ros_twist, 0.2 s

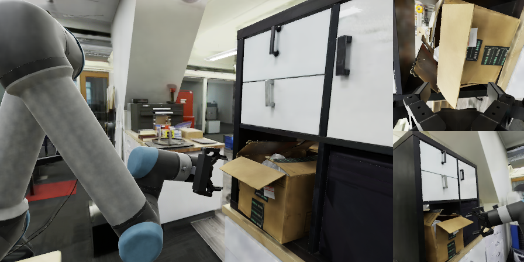R 619 58 255, 95 11 -29, -28 -14 -95, 85. Camera 221 -454 483, 50 85 -14, 86 -50 2

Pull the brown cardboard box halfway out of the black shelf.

twist: {linear: {x: 0.017, y: 0.004, z: -0.007}, angular: {x: 0.06, y: -0.20, z: -0.09}}
gripper: {position: 0.085}
